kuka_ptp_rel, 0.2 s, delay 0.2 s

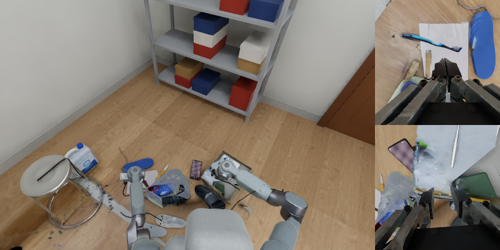R joints -1 55 -49 86 145 -9 65, 561 -88 269, 28 15 -95, -42 -87 -26, 28. L joints 39 -72 -41 -66 -89 5 -73, 547 495 162, 25 27 -93, 95 13 29, 1. Camera -65 63 1548, 65 3 -76, 5 -100 0

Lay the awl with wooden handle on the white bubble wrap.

R: PTP_REL {A1 -0.02, A2 0.00, A3 -0.01, A4 0.04, A5 -0.05, A6 0.03, A7 -0.02}
R: GRIP(28.2)
L: PTP_REL {A1 -2.06, A2 -0.29, A3 1.35, A4 8.15, A5 0.63, A6 0.12, A7 4.29}
L: GRIP(33.9)
